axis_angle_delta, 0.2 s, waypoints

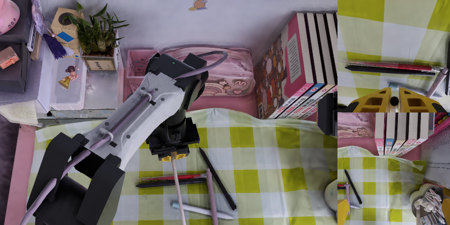R 274 -270 305, 44 3 -90, 1 -100 -3, 94. L 276 21 79, -27 -2 -96, 15 -99 -2, 6. Camera 61 31 813, 39 -1 -92, -2 -100 0

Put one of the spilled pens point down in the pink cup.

right position: 0.0 0.0 0.0
left position: 0.0 0.0 0.3; rotation: 0.06 -1.00 0.01 0.6; gripper: 0.0
